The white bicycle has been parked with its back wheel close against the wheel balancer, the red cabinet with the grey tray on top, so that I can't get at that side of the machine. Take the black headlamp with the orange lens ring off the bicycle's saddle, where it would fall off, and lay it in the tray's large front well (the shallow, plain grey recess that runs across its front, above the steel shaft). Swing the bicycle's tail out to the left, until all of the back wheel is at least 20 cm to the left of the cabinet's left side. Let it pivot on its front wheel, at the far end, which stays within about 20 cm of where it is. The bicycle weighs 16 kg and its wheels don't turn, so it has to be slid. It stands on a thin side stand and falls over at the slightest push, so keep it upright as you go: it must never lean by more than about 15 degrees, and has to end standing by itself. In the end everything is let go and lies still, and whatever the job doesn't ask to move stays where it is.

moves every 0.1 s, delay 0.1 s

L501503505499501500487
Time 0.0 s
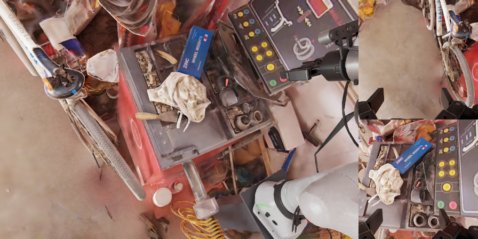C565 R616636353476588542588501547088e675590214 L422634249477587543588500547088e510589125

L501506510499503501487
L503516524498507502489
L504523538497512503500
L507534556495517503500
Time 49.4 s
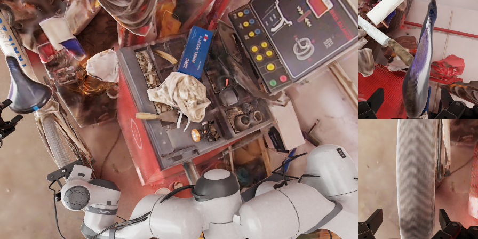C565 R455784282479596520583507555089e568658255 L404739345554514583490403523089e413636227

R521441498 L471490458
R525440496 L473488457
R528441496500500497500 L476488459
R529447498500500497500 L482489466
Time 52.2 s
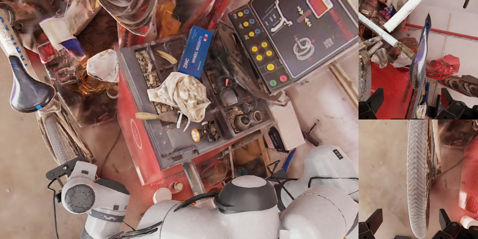C565 R463755279481596520583505555089e570627246 L390734323554514583489403523089e407630217

R498502501
R499503501
R499503502
R500502502
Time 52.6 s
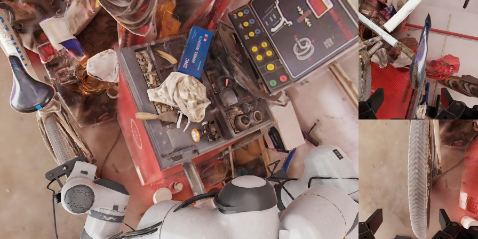C565 R462755279480596520583505555089e570627246 L390734323554514583489403523089e407630217

R500501501
hold
hold
hold
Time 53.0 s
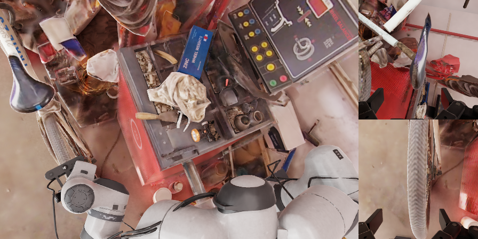C565 R462756280480596520583505555089e570627246 L390734323554514583489403523089e407630217

hold
hold
hold
hold
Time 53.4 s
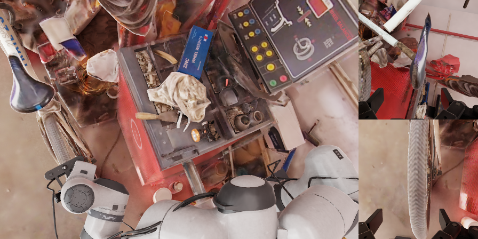C565 R462756280480596520583506555089e570627246 L390734323554514583489403523089e407630217

hold
hold
hold
hold
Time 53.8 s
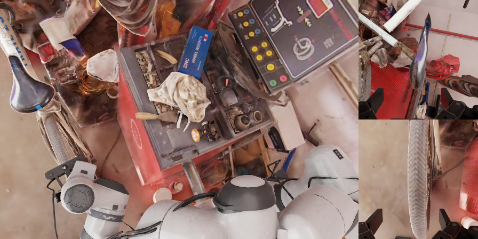C565 R462756280480596520583506555089e570627246 L390734323554514583489403523089e407630217

hold
hold
hold
hold
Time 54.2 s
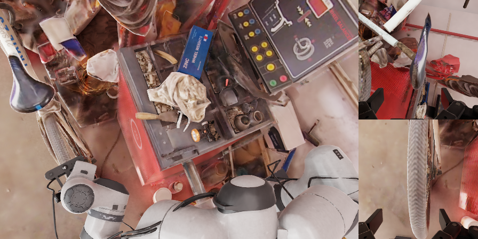C565 R462756280481596520583505555089e570627246 L390734323554514583489403523089e407630217

done
